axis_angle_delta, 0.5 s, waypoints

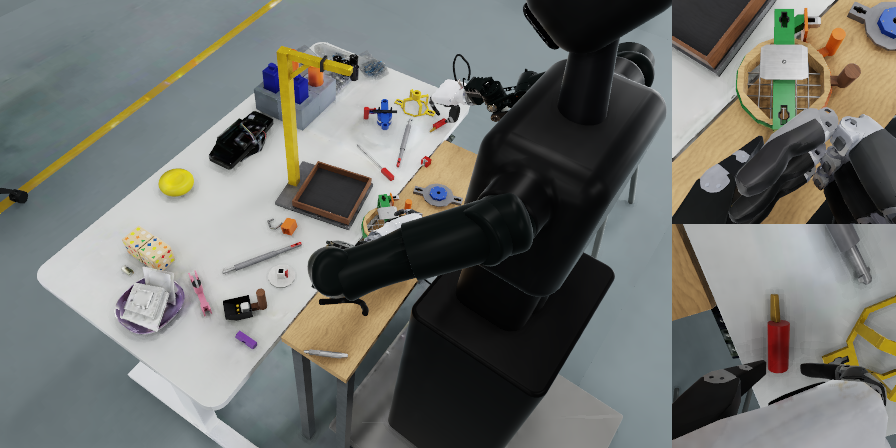R 438 -428 26, 10 -2 -99, 98 -18 11, 27, tips -15 120 192, -16 174 200, -26 128 150, -48 134 143, -69 139 137. L 261 62 87, 37 -33 -87, -66 -75 0, 32, tips 57 129 192, 60 184 201, 60 135 146, 80 139 136, 101 145 128. Camera -145 775 1143, 40 -48 -78, -77 -64 0

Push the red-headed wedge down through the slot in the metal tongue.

right position: -0.3 -0.1 -1.4; rotation: 0.20 0.94 -0.28 0.6; gripper: 3.3; thumb: 0.0 0.1 0.0; index: 0.0 -0.1 0.0
left position: 0.0 0.0 0.0; gripper: 3.7; thumb: 0.0 0.0 0.0; index: 0.0 0.0 0.0
